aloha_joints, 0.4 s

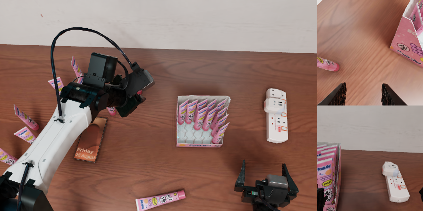R joints 4 1 1 -4 10 -7, 242 -267 196, 99 -12 -6, -11 -98 15, 96. L joints -16 104 88 -38 23 35, 441 71 197, 41 -51 -76, -82 -57 -7, 33. Camera 75 -4 878, 44 2 -90, 4 -100 0
[-0.275, 1.817, 1.533, -0.668, 0.403, 0.603, 0.35, 0.073, 0.017, 0.026, -0.070, 0.181, -0.128, 1.00]

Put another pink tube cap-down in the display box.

[-0.118, 1.773, 1.532, -0.730, 0.520, 0.776, 0.35, 0.073, 0.017, 0.026, -0.070, 0.181, -0.128, 1.00]
